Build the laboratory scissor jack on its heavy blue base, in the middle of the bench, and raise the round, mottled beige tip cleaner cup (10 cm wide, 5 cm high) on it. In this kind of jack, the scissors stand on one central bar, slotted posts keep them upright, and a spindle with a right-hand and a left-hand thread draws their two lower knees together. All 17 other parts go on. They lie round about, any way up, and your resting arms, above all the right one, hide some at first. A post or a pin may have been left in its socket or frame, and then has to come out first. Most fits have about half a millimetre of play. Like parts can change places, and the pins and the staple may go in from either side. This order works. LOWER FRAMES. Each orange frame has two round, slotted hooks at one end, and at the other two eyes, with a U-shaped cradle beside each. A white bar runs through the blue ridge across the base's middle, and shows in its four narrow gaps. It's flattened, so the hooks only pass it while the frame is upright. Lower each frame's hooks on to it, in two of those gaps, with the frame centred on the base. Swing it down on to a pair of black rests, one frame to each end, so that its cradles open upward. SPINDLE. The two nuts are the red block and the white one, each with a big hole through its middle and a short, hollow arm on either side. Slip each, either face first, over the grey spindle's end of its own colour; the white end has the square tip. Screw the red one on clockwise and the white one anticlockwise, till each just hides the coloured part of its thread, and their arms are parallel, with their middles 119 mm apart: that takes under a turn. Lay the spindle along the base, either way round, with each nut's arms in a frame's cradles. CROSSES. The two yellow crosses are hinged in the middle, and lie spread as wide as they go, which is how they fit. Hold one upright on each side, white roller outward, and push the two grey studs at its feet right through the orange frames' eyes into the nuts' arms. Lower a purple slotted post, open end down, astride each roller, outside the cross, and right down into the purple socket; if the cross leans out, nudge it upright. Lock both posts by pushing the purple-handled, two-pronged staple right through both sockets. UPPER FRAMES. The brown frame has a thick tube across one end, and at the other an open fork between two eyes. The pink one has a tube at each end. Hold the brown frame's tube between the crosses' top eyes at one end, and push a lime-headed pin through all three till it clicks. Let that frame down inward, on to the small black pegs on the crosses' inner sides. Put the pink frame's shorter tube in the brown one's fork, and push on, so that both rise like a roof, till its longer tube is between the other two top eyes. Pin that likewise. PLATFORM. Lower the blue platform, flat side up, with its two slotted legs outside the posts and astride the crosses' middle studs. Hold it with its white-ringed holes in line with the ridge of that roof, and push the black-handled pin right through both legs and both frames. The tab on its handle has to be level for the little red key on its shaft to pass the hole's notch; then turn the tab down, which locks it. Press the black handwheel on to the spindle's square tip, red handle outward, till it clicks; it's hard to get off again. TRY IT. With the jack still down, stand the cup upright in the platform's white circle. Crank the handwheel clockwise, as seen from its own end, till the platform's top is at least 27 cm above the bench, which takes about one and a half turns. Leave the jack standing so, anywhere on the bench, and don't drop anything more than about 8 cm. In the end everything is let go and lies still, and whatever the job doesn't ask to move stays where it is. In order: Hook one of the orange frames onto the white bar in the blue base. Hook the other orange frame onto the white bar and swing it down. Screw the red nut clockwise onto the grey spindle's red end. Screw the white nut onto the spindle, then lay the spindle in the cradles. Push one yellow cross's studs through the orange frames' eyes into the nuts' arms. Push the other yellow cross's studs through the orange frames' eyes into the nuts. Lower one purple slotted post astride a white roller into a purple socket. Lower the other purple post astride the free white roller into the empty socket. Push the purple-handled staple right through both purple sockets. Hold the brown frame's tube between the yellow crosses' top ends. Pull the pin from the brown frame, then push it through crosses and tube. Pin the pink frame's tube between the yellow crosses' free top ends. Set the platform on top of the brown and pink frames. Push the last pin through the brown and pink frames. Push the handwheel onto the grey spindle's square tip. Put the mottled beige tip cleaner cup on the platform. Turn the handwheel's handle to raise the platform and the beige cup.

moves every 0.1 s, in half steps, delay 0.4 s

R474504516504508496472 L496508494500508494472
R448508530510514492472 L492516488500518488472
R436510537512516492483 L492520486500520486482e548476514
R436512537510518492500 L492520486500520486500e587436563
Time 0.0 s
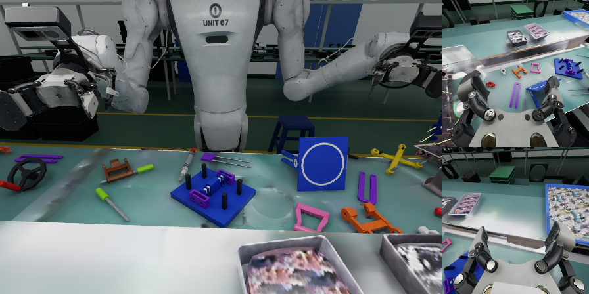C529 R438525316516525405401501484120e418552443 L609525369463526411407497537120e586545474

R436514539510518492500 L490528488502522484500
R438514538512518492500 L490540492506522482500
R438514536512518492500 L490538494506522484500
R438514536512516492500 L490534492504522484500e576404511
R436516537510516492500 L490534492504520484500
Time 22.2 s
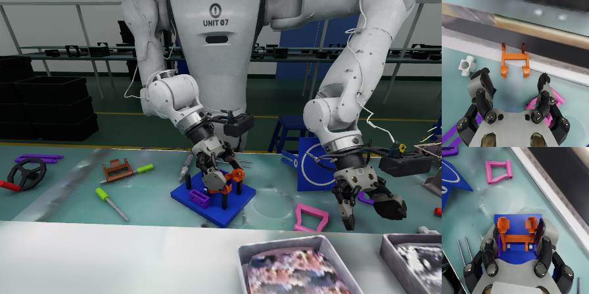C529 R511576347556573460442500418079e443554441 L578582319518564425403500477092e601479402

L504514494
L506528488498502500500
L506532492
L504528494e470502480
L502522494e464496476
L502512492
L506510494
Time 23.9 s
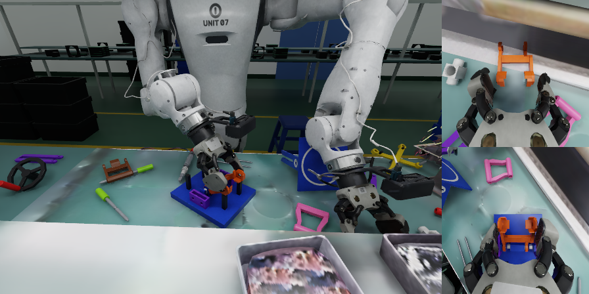C529 R511576347555573460442500418079e444554440 L579591314517563424403499477080e591481396

L500504504
L500504504
L500504504
L498504504
L498504504
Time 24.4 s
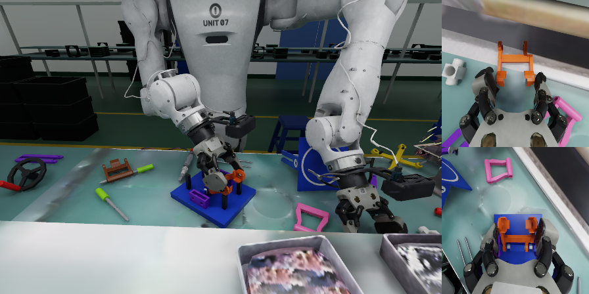C529 R511576347555573460442500418079e444554440 L579591314517563424403499477079e590480395

L500504504
L500504504
L500504504
R500500500500500500514 L496476516
R500500500500500500513 L492450530
R500500500500500500510 L494448518
R496478508 L488450528
R490458512 L484446550e514446516
R464442514e468502496 L474440556502504496490e510436518
R440438516e446500494 L468438550506510492490
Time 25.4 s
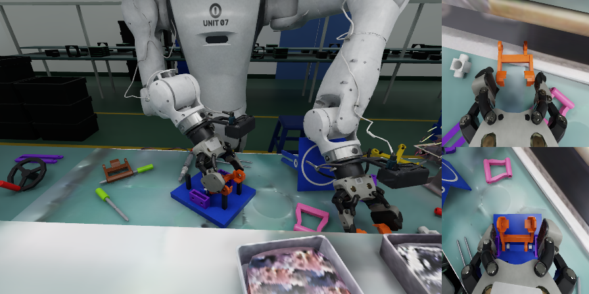C529 R511576346555573460442500419090e443554440 L578585319517564425403499478079e592474397

R424458509 L468440528506514490490
R426476507 L472442510506518486490
R426488509e422496507 L474442502506520484490
R454494504e424490497 L484460498504512492490
R452494502 L484464496504510492490
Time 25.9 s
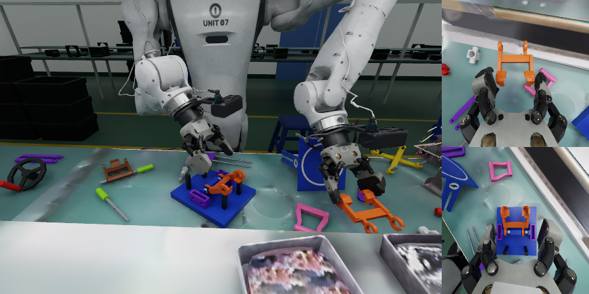C529 R500564350556573461442500418090e436554439 L572573332516567427402505483080e594461401

R446488510 L478462502506516486490
R426488509e416480511 L472450500504520484490
R452494504e420476503 L484466498502510490490
R450494502 L484468498504510492490
R444490510 L478466502508516488490
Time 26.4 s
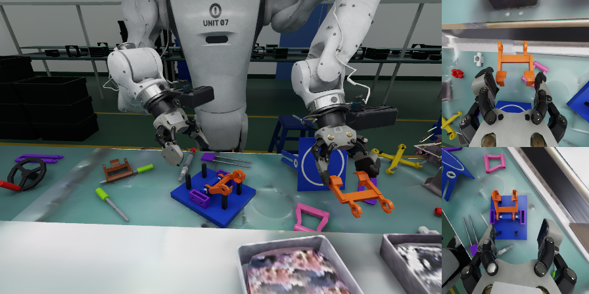C529 R485561352556573461442500418090e421552440 L566563334513570430401517498080e590450403

R426488509e418464521 L472454498506520486490
R454494506e424462511 L484468498502512490490
R450496504 L484470498502510490490
R444492510 L478470504506514488490
R426488509e428452531 L470460500506520486490
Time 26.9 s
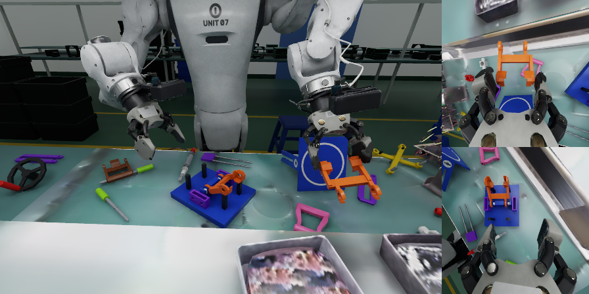C529 R471558354556572461442501418090e405547443 L561556336512574434404527513080e582440405

R454494506e438452518 L482472498504512492490
R450496504 L484474498502512492490e486482512
R442492510 L478472502506516488490
R426490509 L470466502506518486490
R454496506e462460524 L480474496502512490490
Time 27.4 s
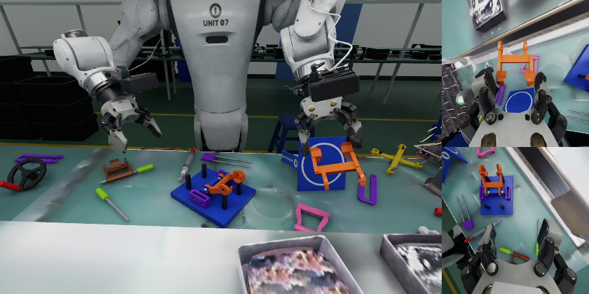C529 R457556355555573460442499419090e390537447 L556549337511577437409534525080e575432409

R454496504e462456522 L480476498504512492490
R440494510 L476474502506516488490
R426492509 L470468498504518486490
R452496506 L480478496502512492490
R482502502 L474474496506516488490
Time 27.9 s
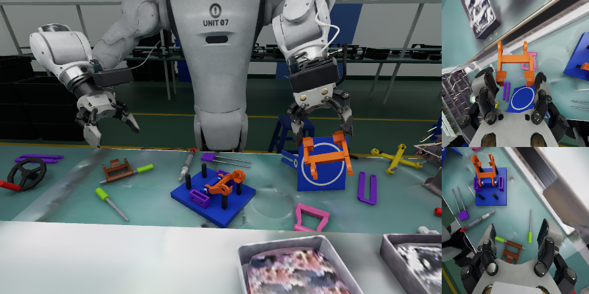C529 R444553357556573460443500418090e381529453 L552545340512580441417541539080e569427412

L464470504510524480490
L454464502510528478490
L456468504512528480490e466488518
L456472502510528480490e470492514
L454476502510528480490
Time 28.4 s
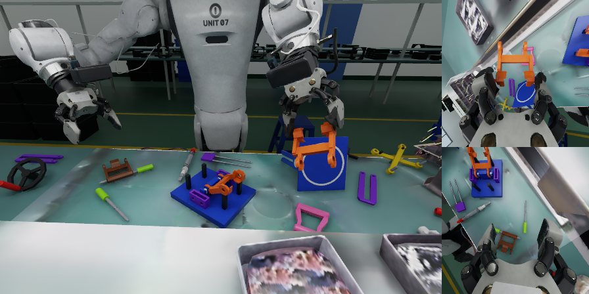C529 R434552358555573460442499419090e377523457 L545540342514583446431547555080e561424416

L452482504512528478490
L454484504512528478490
L454490506512528480490
L454492504512528480490
L454496506512528480490e480512490
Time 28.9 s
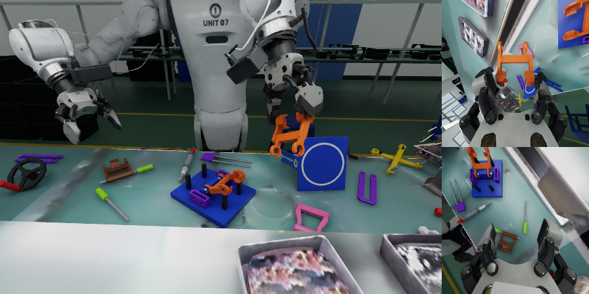C529 R434552358555573460442499419090e377523457 L536536345519587454457550576080e551422419

L454502506512528480490e488516482
L452510510514528480490
L452512510514528480490
L452516508514528480490e482528474
L454518508514528480490e490534466
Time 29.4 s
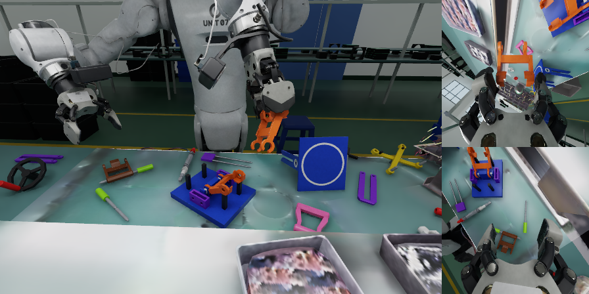C529 R434552358555573460442500419090e377523457 L526535348525588459488545589080e543424418

L450524512516526482490
L452526512514526480490
L452530510514528480490e480546466
L454532510514528480490e490554458
L450542514516526482490
